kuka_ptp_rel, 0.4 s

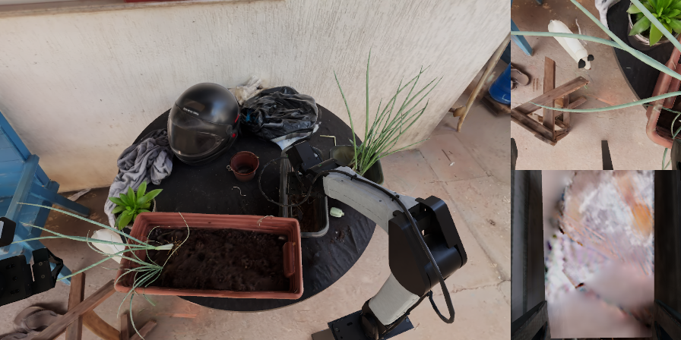R joints 10 101 70 -36 14 30, 405 -278 93, 42 -17 -89, -39 -92 -1, 65. L joints 13 77 98 -84 5 11, 274 356 310, 47 1 -88, 1 -100 -1, 98. Camera 37 -3 800, 55 -17 -82, -30 -95 0

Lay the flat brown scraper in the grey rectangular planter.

R: PTP_REL {A1 -0.22, A2 2.24, A3 -2.92, A4 5.00, A5 -0.30, A6 0.20}
R: GRIP(55.2)
